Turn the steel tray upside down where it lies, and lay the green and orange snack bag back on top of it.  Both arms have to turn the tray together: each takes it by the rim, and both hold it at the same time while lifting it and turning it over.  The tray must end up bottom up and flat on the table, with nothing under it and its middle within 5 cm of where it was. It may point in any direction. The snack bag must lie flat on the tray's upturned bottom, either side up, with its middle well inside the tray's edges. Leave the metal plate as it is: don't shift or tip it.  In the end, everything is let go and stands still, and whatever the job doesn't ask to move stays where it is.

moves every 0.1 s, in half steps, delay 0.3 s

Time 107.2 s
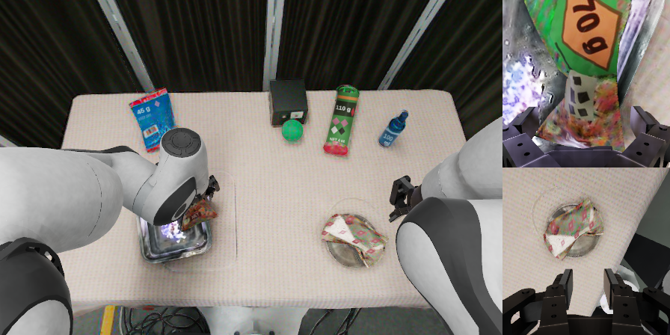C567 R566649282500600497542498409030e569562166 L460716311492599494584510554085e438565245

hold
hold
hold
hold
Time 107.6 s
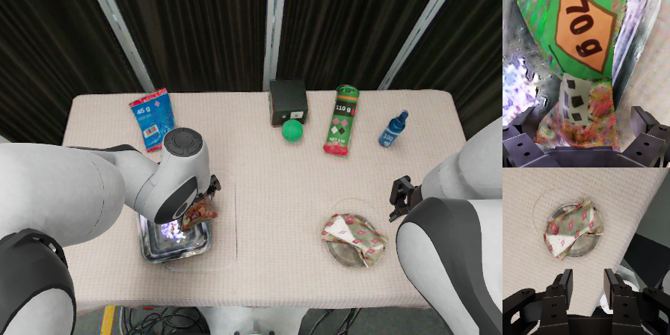C567 R566649282500600497542498409030e569562166 L461717312492599494584510554085e438566247

L491502496
L482508491
L474508485502502501500
L470508479500506500500
L469504474500510500500
L468500474501512498500
L460498471498514499500
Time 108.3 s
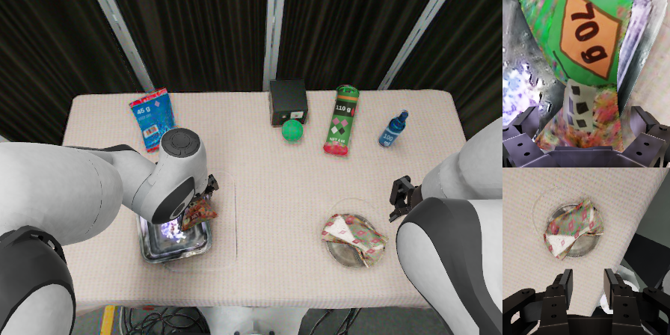C567 R566649282500600497542498409030e569562166 L459718312491599495584510554085e438566247

L452498465497514501500
L447500461497516501500
L450504460497516501500
L451506460497514501500
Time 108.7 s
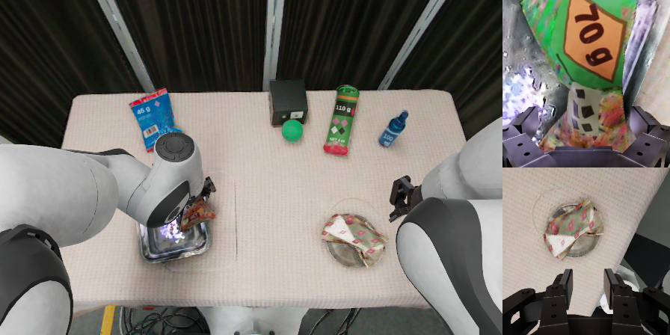C567 R566649282500600497542498409030e569562166 L457719311492600496586509550085e437566247

L451508460497514501500
L453506461497514501500
L455502462497514501500
L466498467497512501500
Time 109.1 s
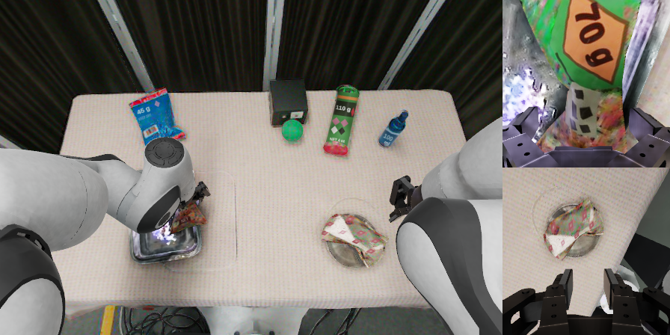C567 R566649282500600497542498409030e569562166 L452719310492600497589509545085e436566246

L473496471497508501500
L483470478497506501500
L489444480
L488422493497504507500
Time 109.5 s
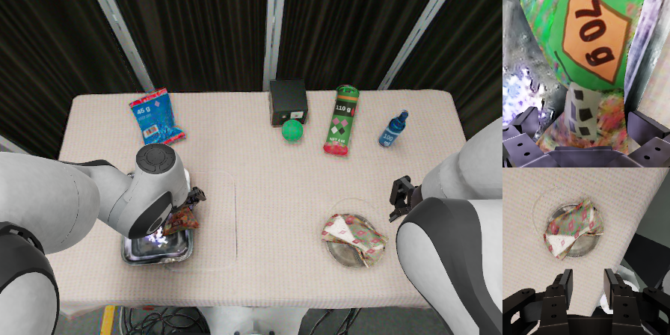C567 R566649282500600497542498409030e569562166 L448721307491600497591509541085e435566246

L488404502493504517500
L485402522488504530500
L486406540482504538500
L488418551481502540500
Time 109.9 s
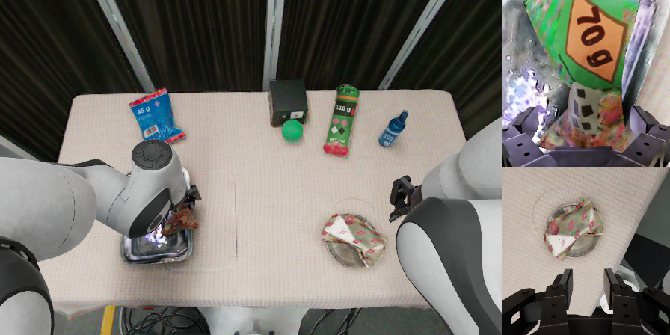C567 R566649282500600497542498409030e569562166 L447718308492600497592509539085e435564243

L490430556481502542500
L493456538486500529500
L496480520489500517500
L497500503491498507500
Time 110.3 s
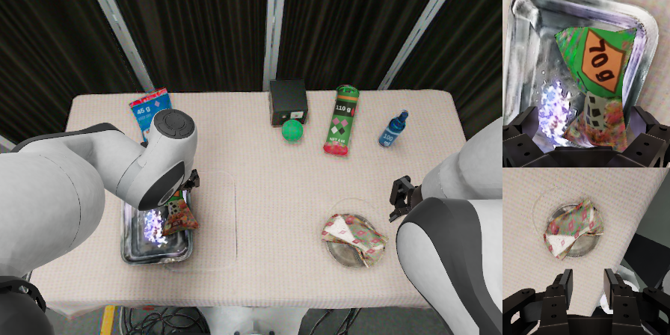C567 R566649282500600497542498409030e569562166 L445703315473596491589528536085e439562238

L493504491491498505500
L494502489492498503500
L493498491494498504500
L492494492494498504500
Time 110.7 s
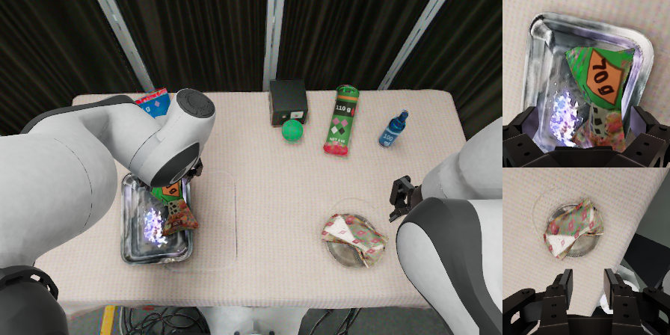C567 R566649282500600497542498409030e569562166 L445699319465593489587537534085e440563240

L492494492494500504500
L494494493
L495494491
L495494491
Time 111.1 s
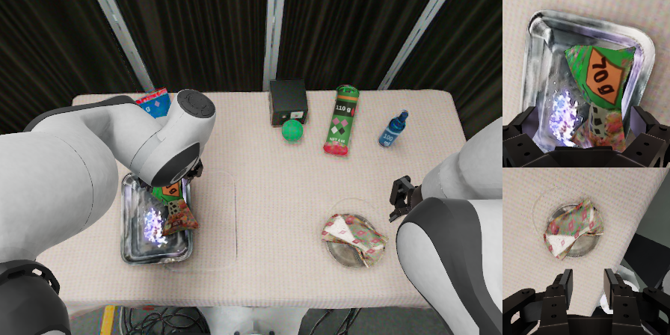C567 R566649282500600497542498409030e569562166 L445700319465593488586537534085e440563241

L495494491
L495494491
L495512485500498489500
L497530481509496473500
L498548478515494459500
L495558470518492451500
L490556466519490449500
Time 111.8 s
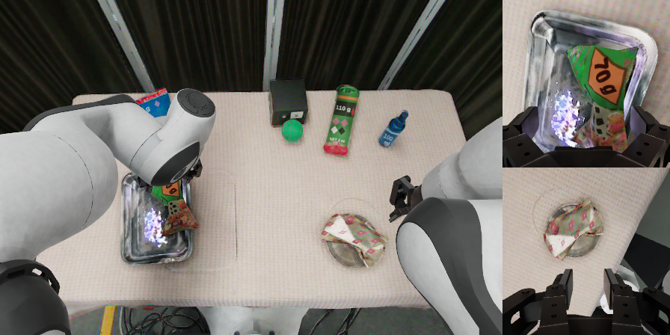C567 R566649282500600497542498409030e569562166 L444700319465593487586538534085e440563241

L492550466521492450500
L495532474517494464500
L498530480513496475500
L503526486511498485500
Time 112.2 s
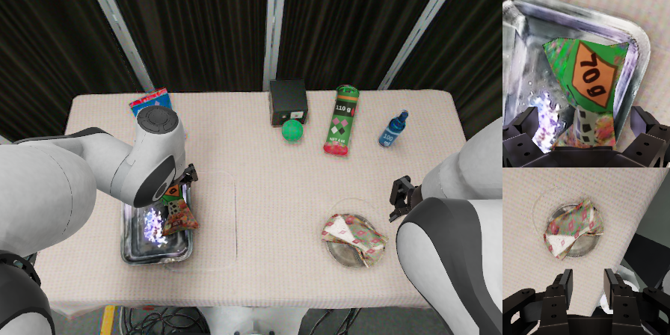C567 R566649282500600497542498409030e569562166 L445709317488599494590513540085e436563241

L508526490508500486500
L508520492506500490500
L504518495506500492500
L502516496505500493500
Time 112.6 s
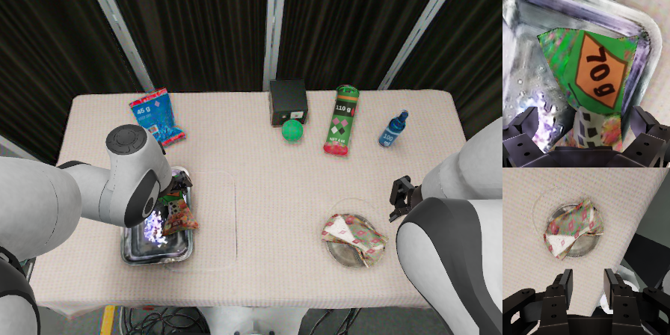C567 R566649282500600497542498409030e569562166 L444714315500600499590501543085e433564242

L500518496504500495500
L497520497504500495500
L494520498
L496516498
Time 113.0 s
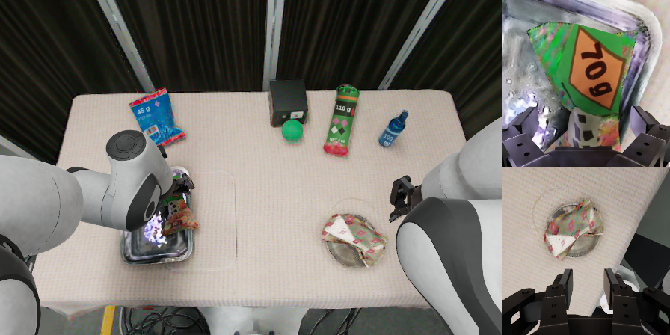C567 R566649282500600497542498409030e569562166 L445716314502600500590498543085e432565244

L496510498
L497504501
hold
hold
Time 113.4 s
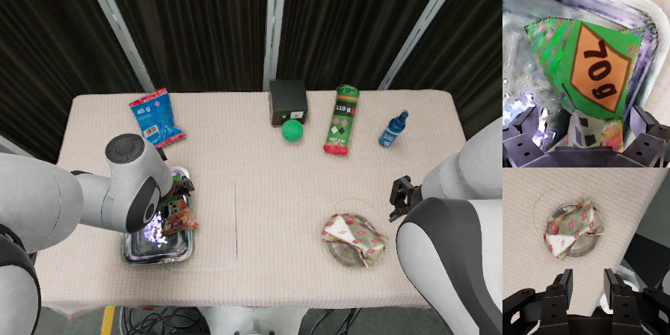C567 R566649282500600497542498409030e569562166 L445719314503600499590497544085e431566246

hold
hold
hold
L499502497
L500502494
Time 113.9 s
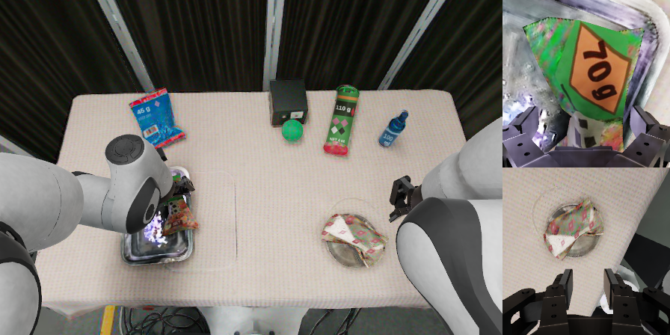C567 R566649282500600497542498409030e569562166 L445719314504600500590496543085e431566246

L500502494
hold
hold
L495500496
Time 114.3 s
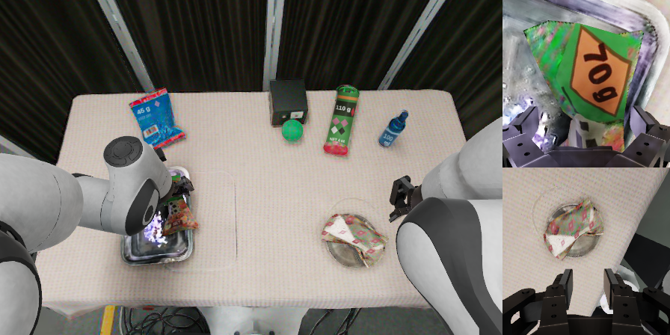C567 R566649282500600497542498409030e569562166 L444719314504600502590496543085e431566247

L488498493
L483498493
L480498492
L476496490
L471496486500500500500
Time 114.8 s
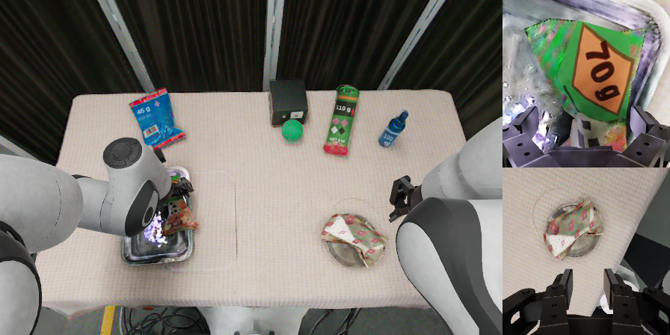C567 R566649282500600497542498409030e569562166 L444720314504600502590496542085e430567247

L475496487
L474496485
L473496482
L475496481
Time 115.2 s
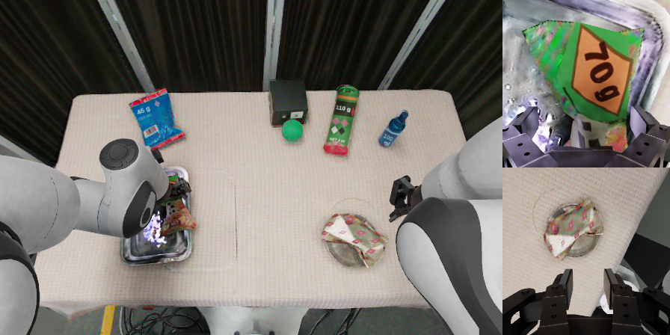C567 R566649282500600497542498409030e569562166 L442720314504600502591495542085e430567246

L473496480
L472496480497500501500
L475496481
L479496483
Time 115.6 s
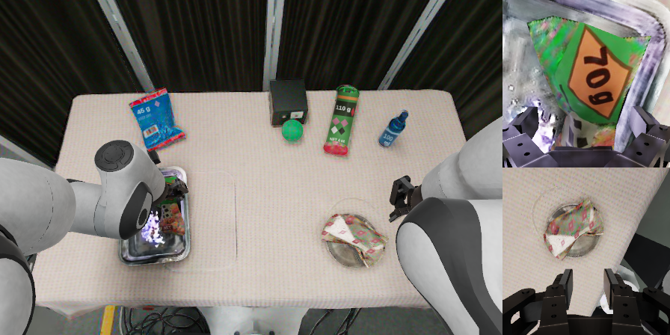C567 R566649282500600497542498409030e569562166 L440720313504600503591495541085e429566246

L483496482
L486496486
L490492492
L495490496
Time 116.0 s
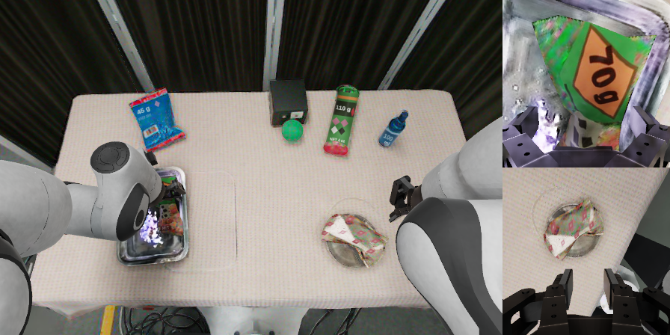C567 R566649282500600497542498409030e569562166 L439720313504600503591495540085e429566246

L497490497
L499490497
L499490497
L498490499
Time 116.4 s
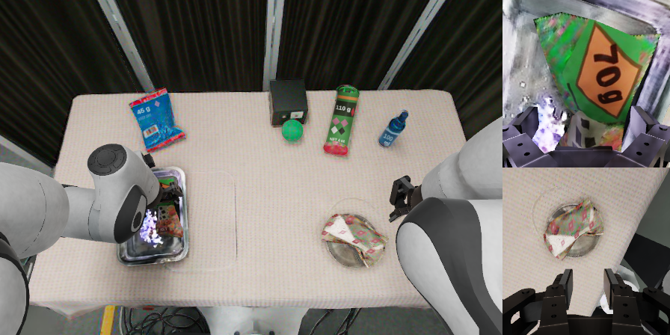C567 R566649282500600497542498409030e569562166 L437721311504600502591496541085e428566245

L498490499
L498490499
L498490499
L498490499
L499490497
L499492497
L500494496
L502496496
L502496496
L502498496
L502498496
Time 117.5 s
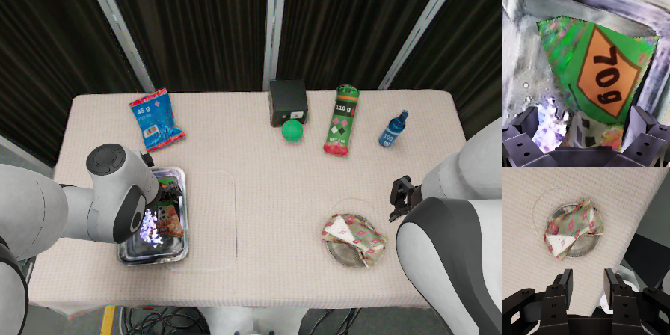C567 R566649282500600497542498409030e569562166 L437720311504600502591496541085e429566245

L503498497
L503498497
L503498497
L503498497
L503498497
L503498497
L502498496
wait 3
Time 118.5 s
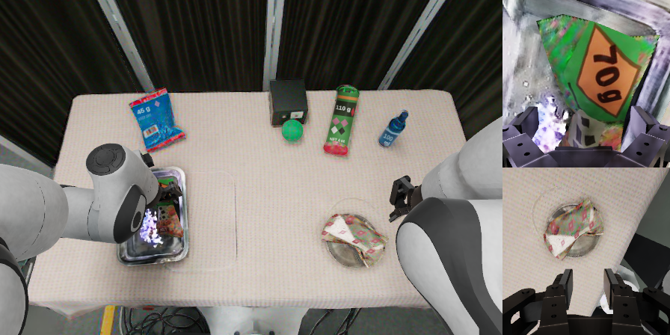C567 R566649282500600497542498409030e569562166 L437720311504600502591496541085e429566245

hold
L499498502498502506500
L500496504495504511500
L502492512493508523493
L503488523491510533493
L506486533488512538488
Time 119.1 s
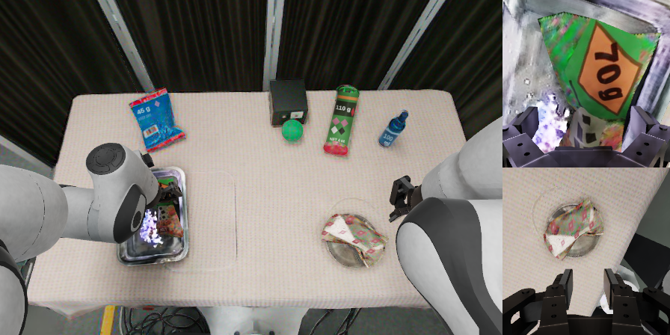C567 R566649282500600497542498409030e569562166 L437719310503600501591497541085e429565244

L507488535490510539493
L501492533493508532495
L498498532493508532493
L494504530493508534493
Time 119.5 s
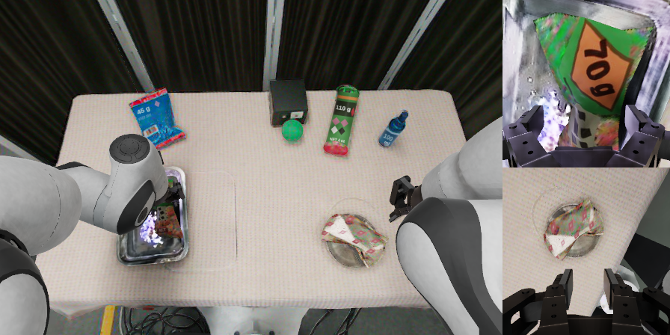C567 R566649282500600497542498409030e569562166 L438718311490599495593511535073e434565244

L493508527495506528495
L500514530496506526492
L500518530495506524492
L497520529496504520495
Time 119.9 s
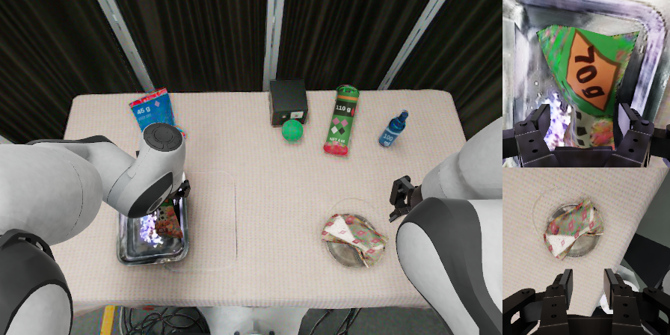C567 R566649282500600497542498409030e569562166 L439715312475596491592527529063e438565245

L495522528498502514500
L494522526502500510500
L491520522503500508500
L492518520504500506500
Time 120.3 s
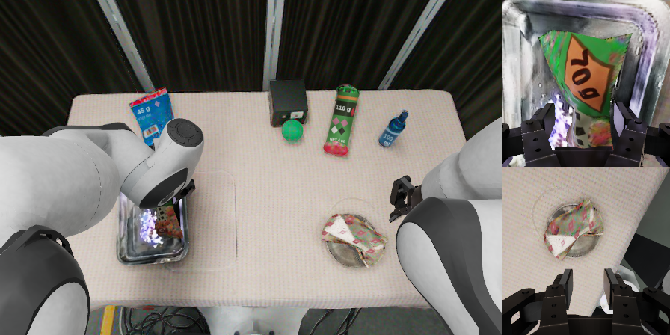C567 R566649282500600497542498409030e569562166 L440714313466593489590536525055e440566247

L494518519504500506500
L496518520504500506500
L496518520504500506500
L496518520502500505500
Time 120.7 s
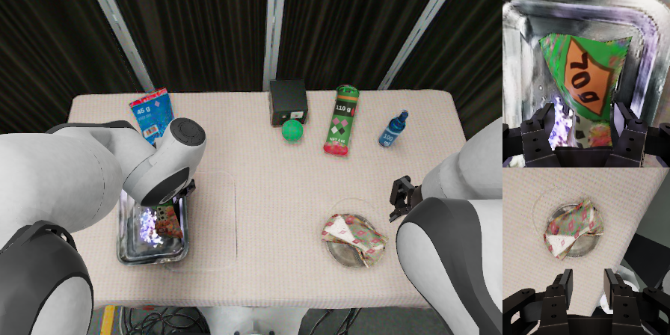C567 R566649282500600497542498409030e569562166 L439715314465593488590537524056e441567248

L496518520502500505500
L496518520502500505500
L496518520502500505500
L496518520502500505500
L498516516
L499512513
L500508506
L498502504
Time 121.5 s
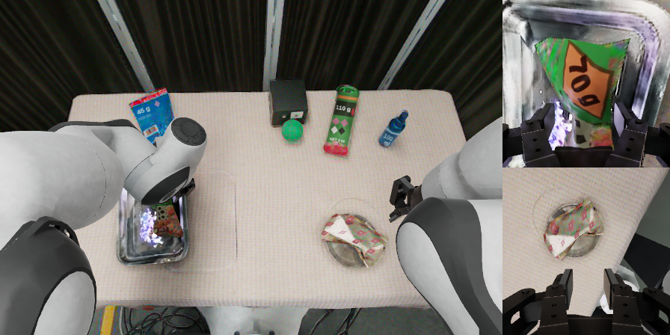C567 R566649282500600497542498409030e569562166 L439715315464593489589538525056e441567249

hold
hold
hold
hold
